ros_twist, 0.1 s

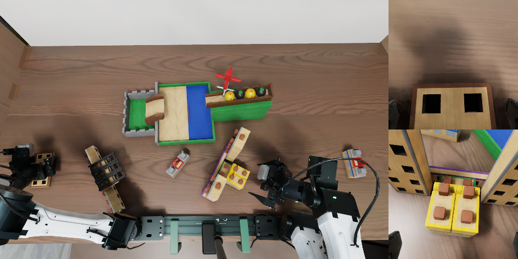R 145 -148 114, 32 71 -63, 93 -37 5, 89. L 236 615 17, 70 3 -71, 5 -100 1, 89. Camera 60 37 806, 34 2 -94, 0 -100 -2

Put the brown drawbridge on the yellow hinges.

right_twist: {linear: {x: 0.000, y: 0.000, z: 0.000}, angular: {x: 0.00, y: 0.00, z: 0.00}}
right_gripper: {position: 0.089}
left_twist: {linear: {x: 0.004, y: 0.000, z: -0.001}, angular: {x: 0.00, y: 0.00, z: 0.00}}
left_gripper: {position: 0.089}
